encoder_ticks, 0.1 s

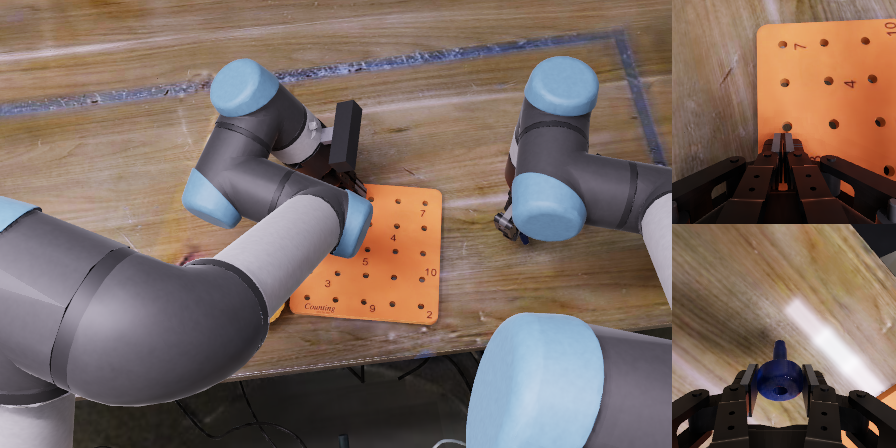R joints -199 -81 122 -124 -93 117, 446 -278 73, -13 -1 -99, -68 72 8, 32. L joints -212 -57 105 -148 -119 71, 544 -63 30, -13 -48 -87, -97 25 0, 1. Camera 26 36 1137, 39 -5 -92, -14 -99 0
-221,1121,3437,640,990,3383,32,-361,1401,3245,368,698,2853,1

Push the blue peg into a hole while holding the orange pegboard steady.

-239,1104,3453,623,1022,3348,0,-361,1401,3245,368,698,2853,0
